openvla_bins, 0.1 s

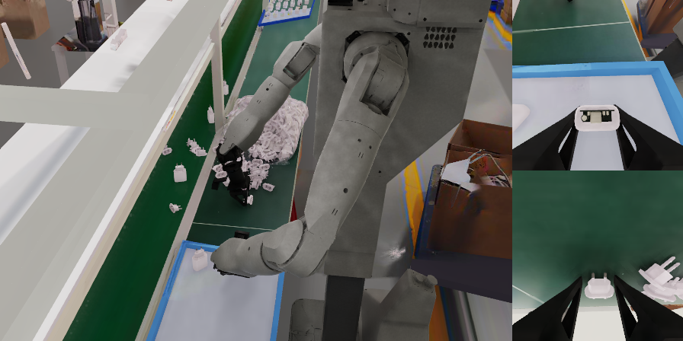R -42 109 2175, 29 82 50, 16 -56 81, 50. L -48 310 1836, 17 25 95, 96 16 -22, 49. Base. Head 0 60. Camera 1328, 0 -83 -56

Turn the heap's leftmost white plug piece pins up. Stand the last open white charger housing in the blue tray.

128 128 128 128 128 128 46 128 128 128 128 128 129 198 128 128 128 128 128
